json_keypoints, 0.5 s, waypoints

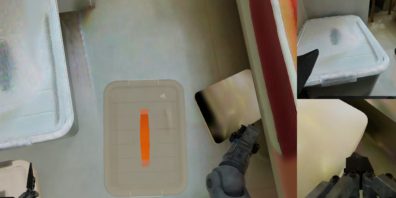R 331 -452 16, 53 -54 -65, -62 -77 13, 0. L 302 220 386, 96 -12 -26, -13 -99 -2, 101. Camera 230 -91 1258, 19 -3 -98, -15 -99 0
{"right": {"points": [266.7, -387.2, 94.2, 336.9, -444.7, 15.1, 324.5, -460.2, 17.7]}, "left": {"points": [186.8, 234.8, 418.1, 293.4, 159.8, 385.0, 309.7, 280.1, 387.8]}}

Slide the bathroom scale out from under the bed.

{"right": {"points": [298.8, -378.0, 93.5, 376.1, -432.9, 19.3, 363.6, -448.5, 20.5]}}
